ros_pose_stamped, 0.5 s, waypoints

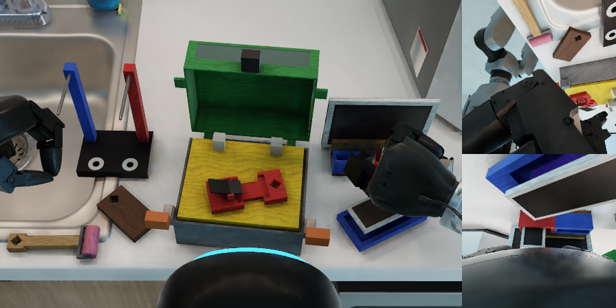R 388 -183 71, 74 -7 -67, 3 100 -7, 53, tips -43 49 122, -42 111 117, -61 44 48. L 295 231 150, -26 -59 -76, 91 -40 -1, 0, tips 35 86 117, 35 91 113, 60 45 48. Camera -114 -2 757, 59 3 -81, 4 -100 -2
right_pose: {position: {x: 0.3885, y: -0.1827, z: 0.0705}, orientation: {x: 0.002, y: 0.914, z: -0.037, w: 0.403}}
right_gripper: {position: 0.0535}
right_thumb: {thumb_x: -0.0434, thumb_y: 0.0494, thumb_z: 0.1225}
right_index: {index_x: -0.0424, index_y: 0.1111, index_z: 0.1173}
right_middle: {middle_x: -0.0608, middle_y: 0.0444, middle_z: 0.0485}
left_pose: {position: {x: 0.2953, y: 0.2310, z: 0.1503}, orientation: {x: 0.786, y: 0.514, z: -0.289, w: 0.185}}
left_gripper: {position: 0.0000}
left_thumb: {thumb_x: 0.0352, thumb_y: 0.0863, thumb_z: 0.1171}
left_index: {index_x: 0.0351, index_y: 0.0909, index_z: 0.1128}
left_middle: {middle_x: 0.0604, middle_y: 0.0448, middle_z: 0.0475}

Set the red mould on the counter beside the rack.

right_pose: {position: {x: 0.3674, y: -0.1115, z: 0.0853}, orientation: {x: 0.247, y: 0.942, z: 0.002, w: 0.226}}
right_gripper: {position: 0.0676}
right_thumb: {thumb_x: -0.0435, thumb_y: 0.0453, thumb_z: 0.1224}
right_index: {index_x: -0.0433, index_y: 0.1138, index_z: 0.1174}
left_pose: {position: {x: 0.2954, y: 0.2309, z: 0.1502}, orientation: {x: 0.786, y: 0.514, z: -0.289, w: 0.185}}
left_thumb: {thumb_x: 0.0353, thumb_y: 0.0865, thumb_z: 0.1170}
left_index: {index_x: 0.0353, index_y: 0.0911, index_z: 0.1129}
